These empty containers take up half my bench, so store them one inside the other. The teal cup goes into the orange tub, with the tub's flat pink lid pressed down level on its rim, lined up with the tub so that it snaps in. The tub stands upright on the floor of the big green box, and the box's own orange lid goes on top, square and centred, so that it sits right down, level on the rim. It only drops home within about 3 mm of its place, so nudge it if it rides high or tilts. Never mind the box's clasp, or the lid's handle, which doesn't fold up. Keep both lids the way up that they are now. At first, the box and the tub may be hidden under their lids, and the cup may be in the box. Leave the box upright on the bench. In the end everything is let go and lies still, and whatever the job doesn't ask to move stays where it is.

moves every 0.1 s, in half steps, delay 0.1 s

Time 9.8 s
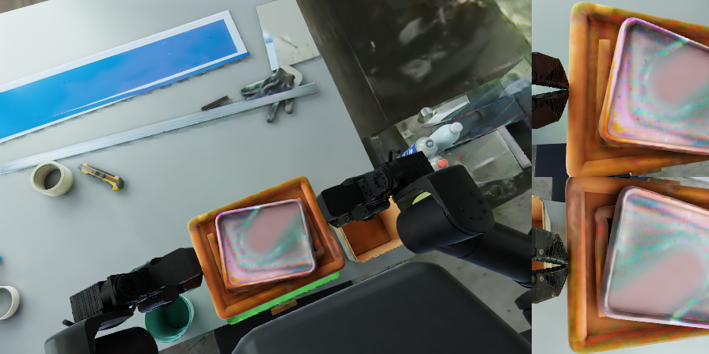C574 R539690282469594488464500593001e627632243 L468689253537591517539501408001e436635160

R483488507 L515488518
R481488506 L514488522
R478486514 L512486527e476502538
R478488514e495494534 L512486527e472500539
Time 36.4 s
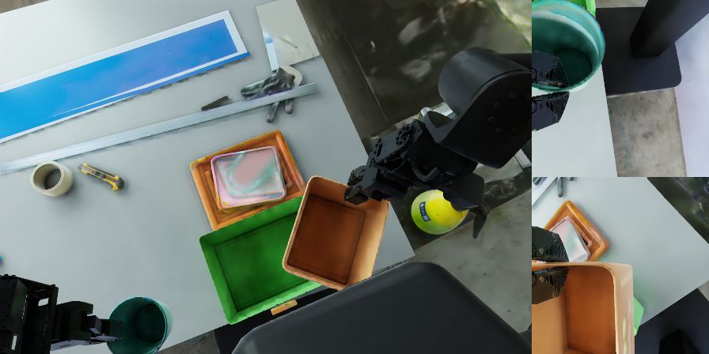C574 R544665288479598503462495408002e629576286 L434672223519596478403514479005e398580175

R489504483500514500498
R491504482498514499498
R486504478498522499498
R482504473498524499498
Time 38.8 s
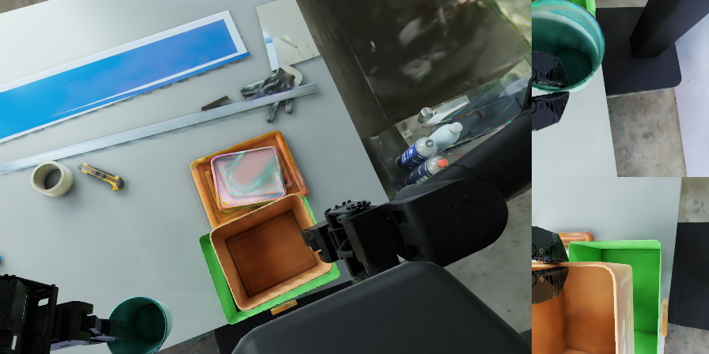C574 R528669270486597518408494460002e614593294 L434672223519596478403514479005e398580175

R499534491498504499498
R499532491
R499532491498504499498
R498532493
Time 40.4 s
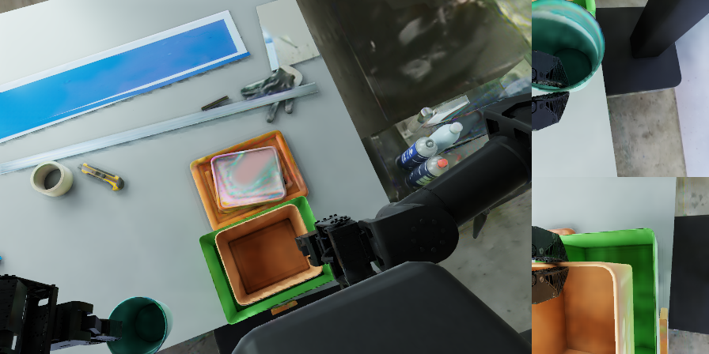C574 R527692269487598517407494464002e611604292 L434672223519596478403514479005e398580175

R501522496
R501522496
R499526497
R502532494
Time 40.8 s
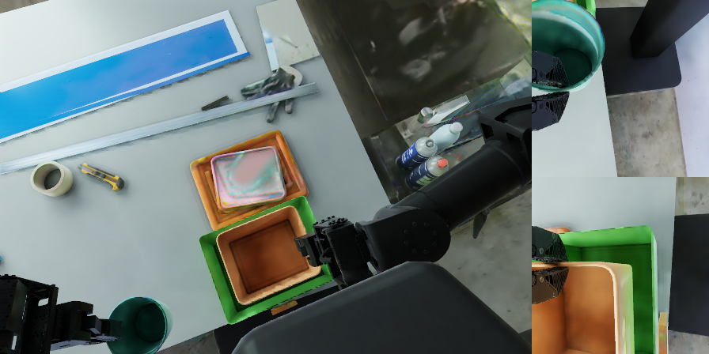C574 R527696269487598517407494464002e611606291 L434672223519596478403514479005e398580175

R500532494
R500532494
R499530496
R501522496
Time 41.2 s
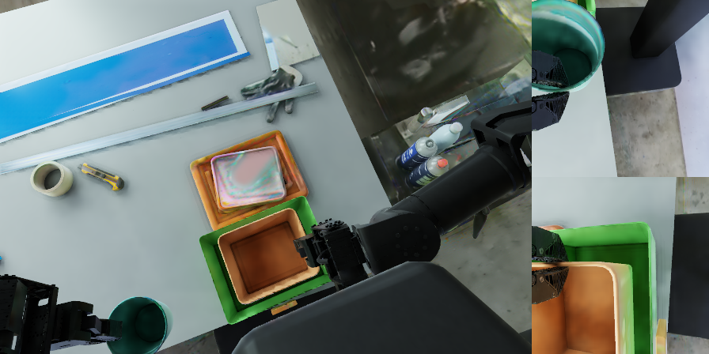C574 R527702269487598517407494464002e609609290 L434672223519596478403514479005e398580175

R501522496
R499526497
R501530496
R499532496
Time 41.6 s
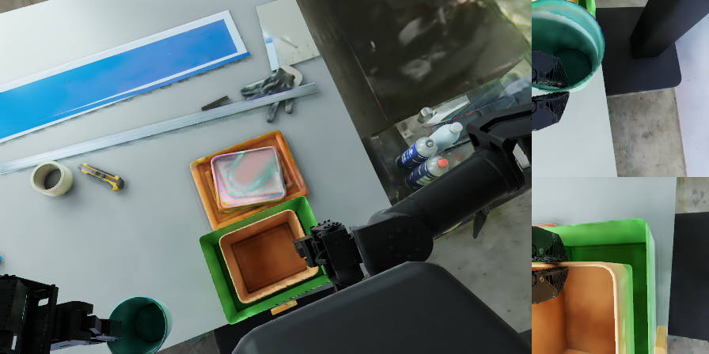C574 R527707269487598517407494464002e608610290 L434672223519596478403514479005e398580175

R500532494
R500532494
R501522496
R501522496
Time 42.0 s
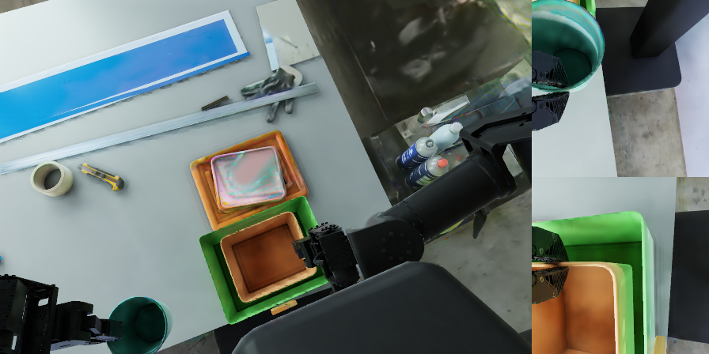C574 R527713269487598517407494464002e607613289 L434672223519596478403514479005e398580175

R499526496
R500530494
R500528494
R499526496
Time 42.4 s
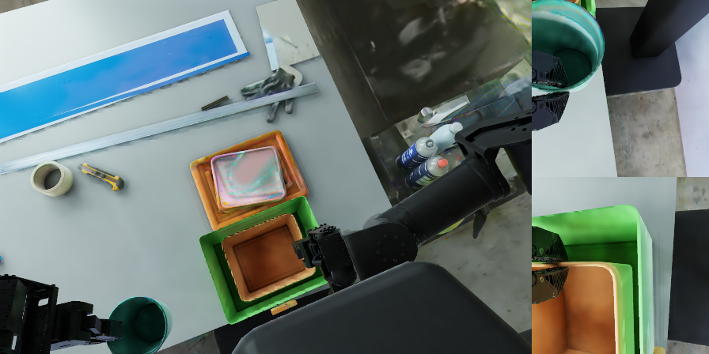C574 R527718269487598517407494464002e606615288 L434672223519596478403514479005e398580175

R499524496
R499514496500498500514
R501506496501498498511
R503504497501500498508
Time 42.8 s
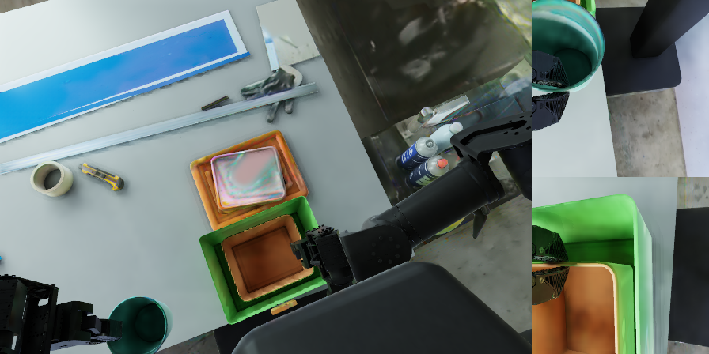C574 R527720269487598517407494463010e605616288 L434672223519596478403514479005e398580175

R503504497
R503504497
R503504497
R503504497
R503490499
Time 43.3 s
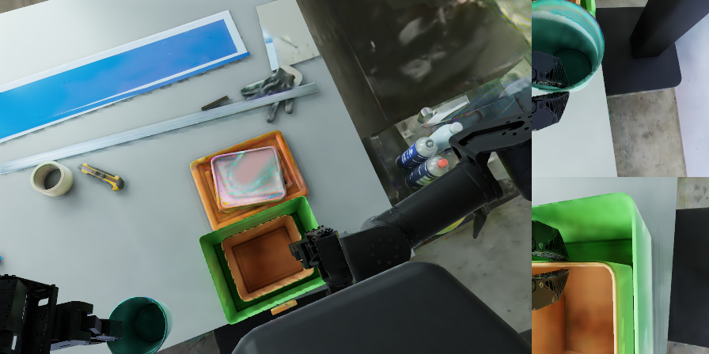C574 R527721269487598517407494463011e605616288 L434672223519596478403514479005e398580175

R503476499
R500470500
R499468504
R499470504
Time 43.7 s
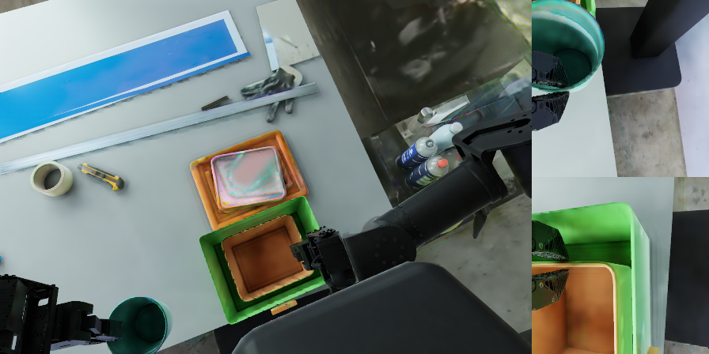C574 R527716268488598517407495463011e606615288 L434672223519596478403514479005e398580175

R498470506
R499468504
R499468504
R499468504
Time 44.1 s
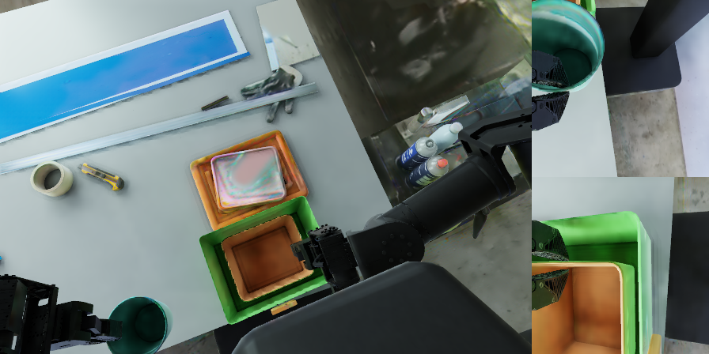C574 R527710268488598517407495463011e608612289 L434672223519596478403514479005e398580175

R499470504
R496468505499500502505
R499468504499500502505
R500468506
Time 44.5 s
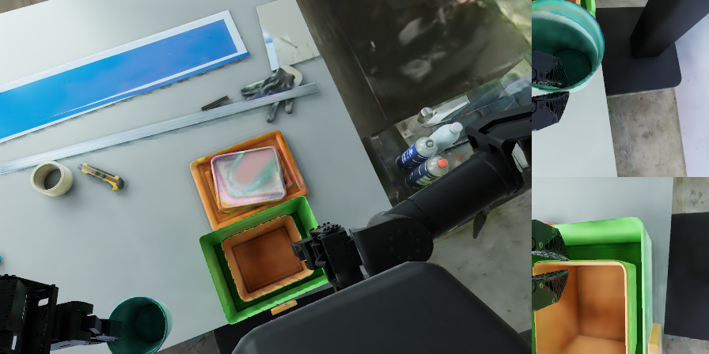C574 R527704268487598517407494463015e609610290 L434672223519596478403514479005e398580175

R499468504
R499468504
R499468504502500501508
R499470504500500500508
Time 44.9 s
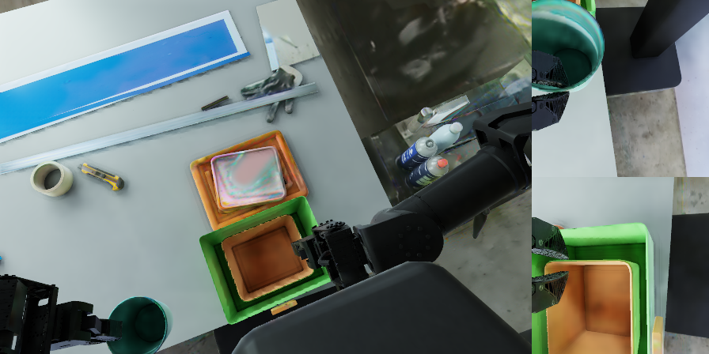C574 R527698268487598517407494463018e611608290 L434672223519596478403514479005e398580175

R497468503500500500506
R498468506
R497470503
R499480504
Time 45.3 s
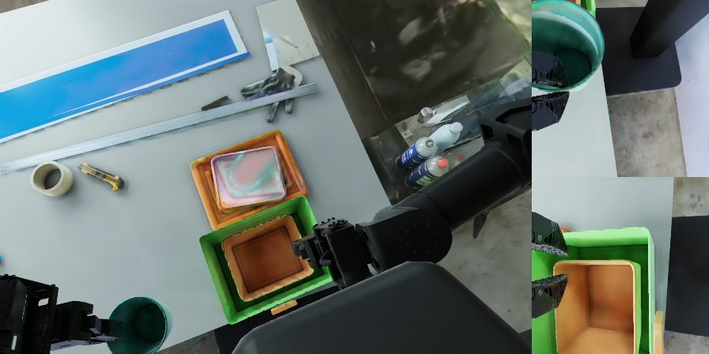C574 R527692268488598517407495463023e611606291 L434672223519596478403514479005e398580175

R499492504
hold
hold
R498498506499504502500e502498501
R494498517495516502500e502496501
